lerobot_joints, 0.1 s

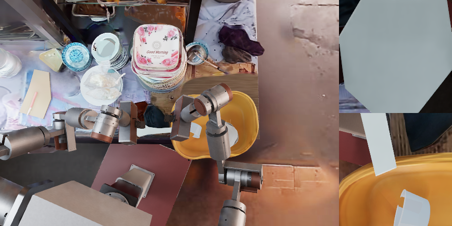R joints 150 -92 -120 -77 56 128 -49, 389 -85 190, -22 22 -95, 96 24 -16, 84. L joints -113 -104 154 -113 -28 124 -18, 317 45 150, -6 -19 -98, -91 -40 13, 65. Camera 308 -109 1258, 11 5 -99, 39 -92 0
{"right_j1.pos": 150.4, "right_j2.pos": -91.9, "right_j3.pos": -119.5, "right_j4.pos": -76.9, "right_j5.pos": 55.9, "right_j6.pos": 128.5, "right_j7.pos": -48.9, "right_grip.pos": 100, "left_j1.pos": -113.4, "left_j2.pos": -103.9, "left_j3.pos": 154.2, "left_j4.pos": -113.4, "left_j5.pos": -27.7, "left_j6.pos": 123.6, "left_j7.pos": -17.5, "left_grip.pos": 77}

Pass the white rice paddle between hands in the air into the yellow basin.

{"right_j1.pos": 152.3, "right_j2.pos": -94.7, "right_j3.pos": -123.6, "right_j4.pos": -77.3, "right_j5.pos": 56.6, "right_j6.pos": 128.7, "right_j7.pos": -51.4, "right_grip.pos": 100, "left_j1.pos": -113.4, "left_j2.pos": -103.9, "left_j3.pos": 154.2, "left_j4.pos": -113.4, "left_j5.pos": -27.7, "left_j6.pos": 123.6, "left_j7.pos": -17.5, "left_grip.pos": 28}
